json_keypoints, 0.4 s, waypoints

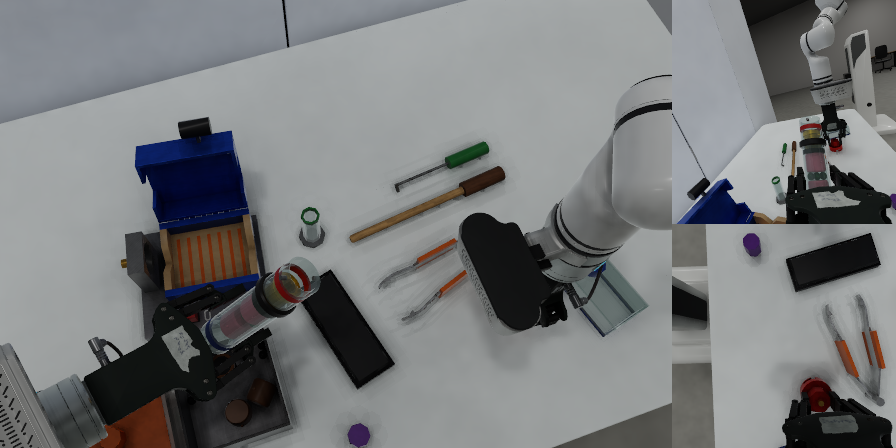R 292 -200 33, 0 0 -100, 100 -1 0, 26. L 328 90 154, 30 -92 -26, -94 -25 -23, 34. Camera 170 53 679, 38 -12 -92, -30 -95 0
{"right": {"points": [291.8, -199.6, 152.7, 269.3, -199.9, 32.6, 315.2, -200.4, 32.8]}, "left": {"points": [291.1, 200.4, 184.7, 302.2, 83.6, 147.6, 352.9, 97.0, 159.9]}}

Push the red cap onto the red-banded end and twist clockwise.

{"right": {"points": [292.0, -188.2, 199.3, 275.5, -188.3, 79.2, 309.8, -188.5, 79.4]}, "left": {"points": [291.6, 199.7, 185.2, 309.0, 84.7, 149.5, 347.0, 94.7, 158.8]}}
